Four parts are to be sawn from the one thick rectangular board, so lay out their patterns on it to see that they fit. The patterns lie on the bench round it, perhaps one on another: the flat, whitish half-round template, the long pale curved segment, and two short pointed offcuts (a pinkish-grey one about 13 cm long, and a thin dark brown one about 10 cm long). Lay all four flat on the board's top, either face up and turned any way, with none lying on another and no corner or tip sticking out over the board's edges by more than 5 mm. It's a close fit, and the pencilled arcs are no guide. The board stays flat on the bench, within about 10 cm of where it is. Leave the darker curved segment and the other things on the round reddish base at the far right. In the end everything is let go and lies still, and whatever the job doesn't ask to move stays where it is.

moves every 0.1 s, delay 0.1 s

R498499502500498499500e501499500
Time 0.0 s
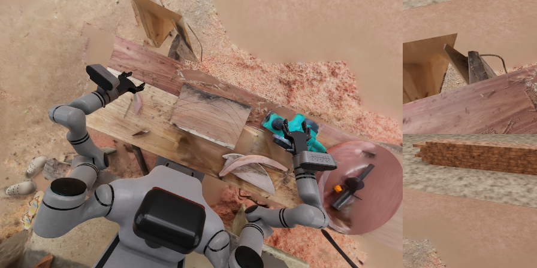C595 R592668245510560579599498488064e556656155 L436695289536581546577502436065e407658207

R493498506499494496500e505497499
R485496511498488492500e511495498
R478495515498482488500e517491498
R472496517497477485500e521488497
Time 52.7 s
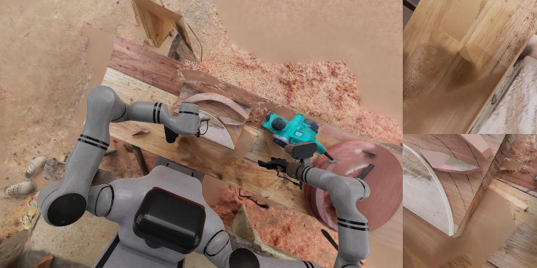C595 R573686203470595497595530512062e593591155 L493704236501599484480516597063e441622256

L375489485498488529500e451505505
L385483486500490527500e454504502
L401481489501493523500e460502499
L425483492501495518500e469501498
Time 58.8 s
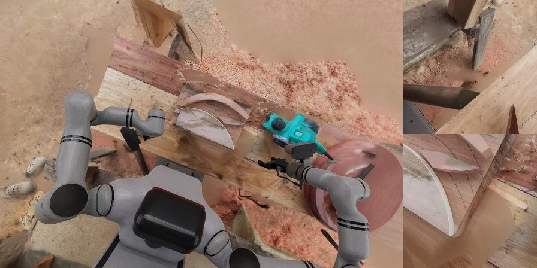C595 R573686203470595497595530512062e593591155 L429719227455587478456500590018e417632253

L500495502
L501498502
hold
hold
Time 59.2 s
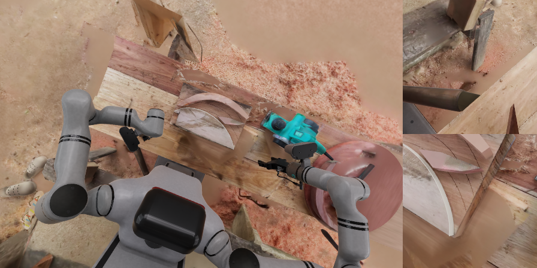C595 R573686203470595497595530512062e593591155 L429717227455587478456500590018e417631254

hold
L503499503501496500490e500499501
L511498509503486500490e499497502
L522496518507472500490e499495503
L534493526508460499490e499493504
L542488531507452498490e498491505
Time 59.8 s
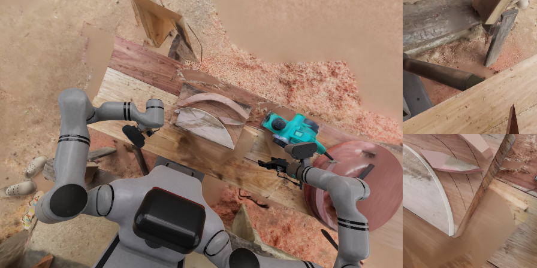C595 R573686203470595497595530512062e593591155 L436715232462588472432494573018e416629254

L548483536506446498490e499490505
L552477540503444497490e499490505
L552472541499446495490e499490505
L548469540496450494490e498490505
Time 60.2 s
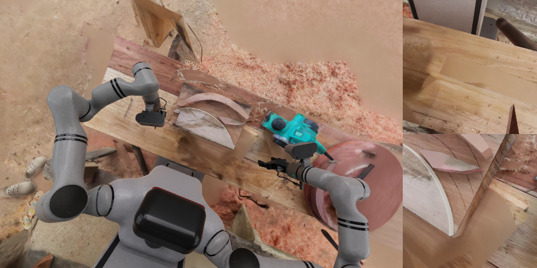C595 R573686203470595497595530512062e593591155 L456708248493591459400494502018e416626256

L540469537494457493490e498491504
L530474530495468494490e498493503
L517483519496481497490e500496502
L508493507498493498490e501498501
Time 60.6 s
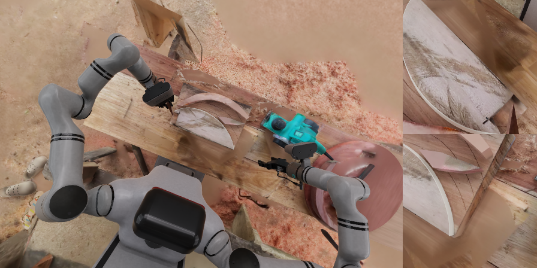C595 R573686203470595497595530512062e593591155 L470696261524587458414499450018e415623257

L502498501
hold
hold
hold
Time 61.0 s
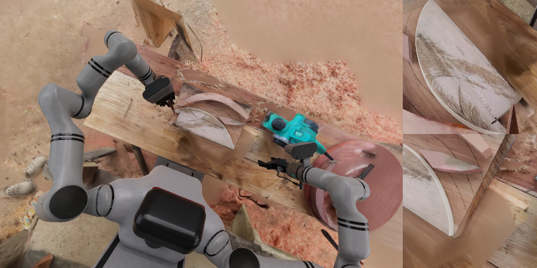C595 R573686203470595497595530512062e593591155 L472695262527586457416500446018e415622258

L502501500501499500490e500502499
L508504502501496501490e503506498
L516506504502492501490e507512495
L524507506502487501490e509518492
L529507508502483500490e511523489
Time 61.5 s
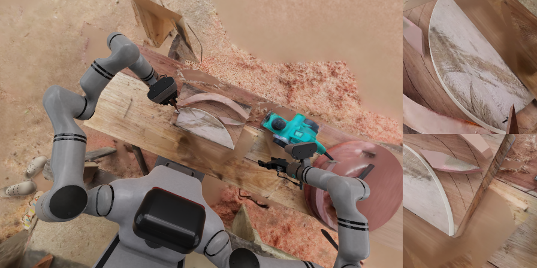C595 R573686203470595497595530512062e593591155 L476696264529588462421500439018e417626256

L532507512502478500490e512525486
L531505516502475499490e513526484
L528504520501473498490e513525483
L523503522499471498490e513523482
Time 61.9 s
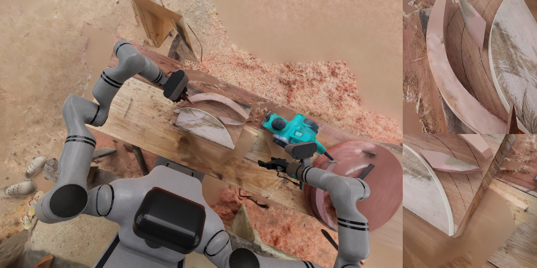C595 R573686203470595497595530512062e593591155 L488698271540589477446502416018e421635251

L517502522498471498490e513520483
L511502520498475498490e511517484
L506502515498481498490e508513487
L504502508498488498490e505508492
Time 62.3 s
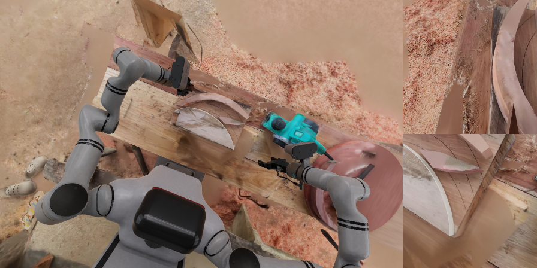C595 R573686203470595497595530512062e593591155 L493699281548587492483501402018e426642245

L502501502499495499490e502504496
hold
hold
hold
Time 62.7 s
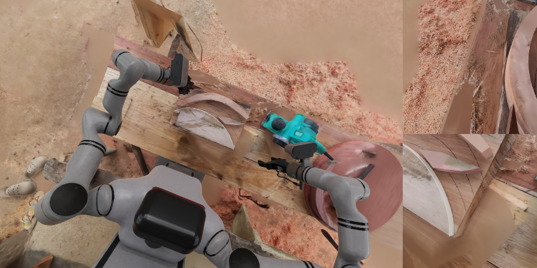C595 R573686203470595497595530512062e593591155 L494699282550587495490500401018e427643244

hold
L500507500
L501512500
L500516500
L501515500
L501516500
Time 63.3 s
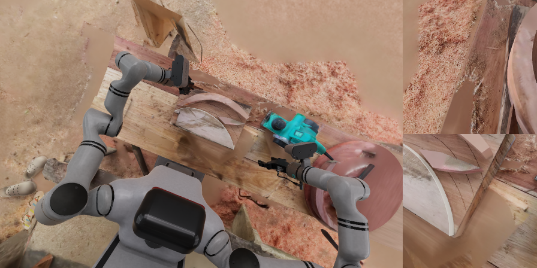C595 R573686203470595497595530512062e593591155 L494703282550586495490500401018e427644243

L501515499500499500490
L500511499
L500510499e494500501
L501510500e494499502
